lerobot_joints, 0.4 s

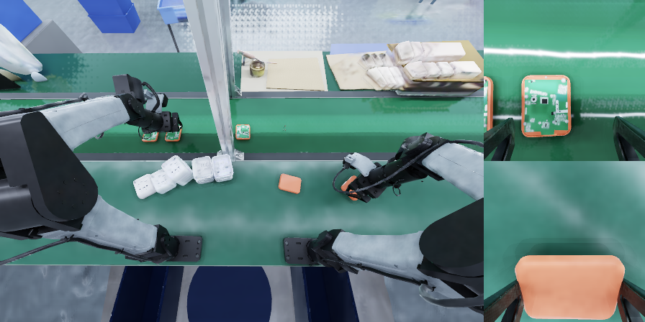R joints -40 91 53 -52 -3 -80, 201 -389 35, 4 4 -100, 63 -77 -1, 77. L joints 12 104 69 -28 9 7, 425 294 69, 48 -6 -88, 3 -100 8, 84. Camera 52 -1 554, 42 1 -91, 2 -100 -1
{"right_j1.pos": -40.3, "right_j2.pos": 91.2, "right_j3.pos": 53.4, "right_j4.pos": -52.2, "right_j5.pos": -3.2, "right_j6.pos": -79.8, "right_grip.pos": 78, "left_j1.pos": 12.4, "left_j2.pos": 104.0, "left_j3.pos": 69.3, "left_j4.pos": -28.1, "left_j5.pos": 9.3, "left_j6.pos": 7.3, "left_grip.pos": 85}

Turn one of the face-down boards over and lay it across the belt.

{"right_j1.pos": -35.5, "right_j2.pos": 82.3, "right_j3.pos": 48.8, "right_j4.pos": -53.4, "right_j5.pos": -12.0, "right_j6.pos": -75.0, "right_grip.pos": 64, "left_j1.pos": 15.1, "left_j2.pos": 94.7, "left_j3.pos": 62.0, "left_j4.pos": -28.5, "left_j5.pos": 21.9, "left_j6.pos": 0.6, "left_grip.pos": 86}
